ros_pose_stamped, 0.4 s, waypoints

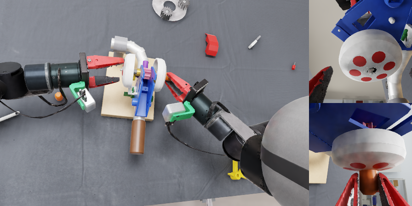R 390 4 185, 79 58 -19, 26 -3 97, 20. L 412 144 183, 11 -99 -1, -2 0 -100, 90. Camera 153 198 700, 31 -25 -92, -10 -97 24
right_pose: {position: {x: 0.3903, y: 0.0040, z: 0.1848}, orientation: {x: 0.411, y: 0.654, z: 0.589, w: 0.236}}
right_gripper: {position: 0.0198}
left_pose: {position: {x: 0.4116, y: 0.1438, z: 0.1835}, orientation: {x: -0.046, y: 0.708, z: -0.704, w: 0.032}}
left_gripper: {position: 0.0898}

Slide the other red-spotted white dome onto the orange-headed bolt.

right_pose: {position: {x: 0.3885, y: 0.0064, z: 0.1852}, orientation: {x: 0.410, y: 0.654, z: 0.594, w: 0.228}}
right_gripper: {position: 0.0000}
left_pose: {position: {x: 0.4128, y: 0.1447, z: 0.1833}, orientation: {x: -0.047, y: 0.708, z: -0.703, w: 0.038}}
left_gripper: {position: 0.0869}
